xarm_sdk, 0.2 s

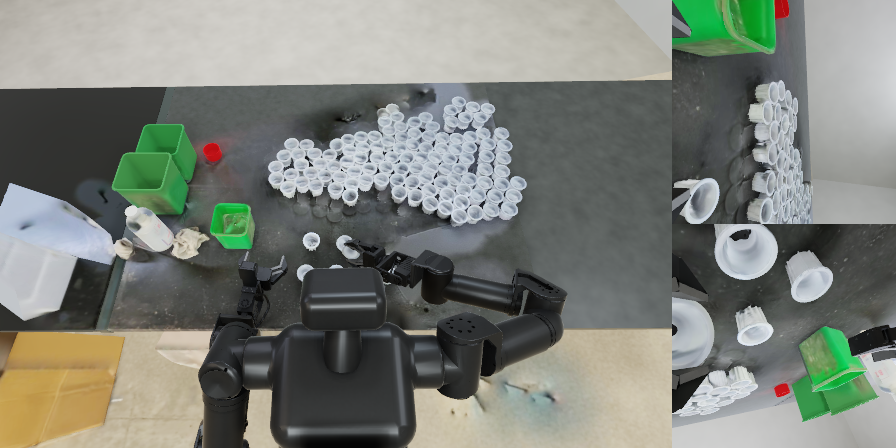R 370 -28 111, 49 76 -42, 55 10 83, 53. L 362 234 124, 96 -13 -26, -13 -99 0, 107. Camera -91 0 1195, 46 1 -89, 0 -100 -2
right.set_servo_cartesian([369.7, -27.5, 110.8, 117.0, -21.7, 136.3])
right.set_gripper_position(424)
left.set_servo_cartesian([361.7, 234.4, 124.4, -179.2, -74.7, -8.4])
left.set_gripper_position(850)

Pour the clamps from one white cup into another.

right.set_servo_cartesian([365.9, -22.6, 112.2, 116.4, -18.9, 137.4])
right.set_gripper_position(342)
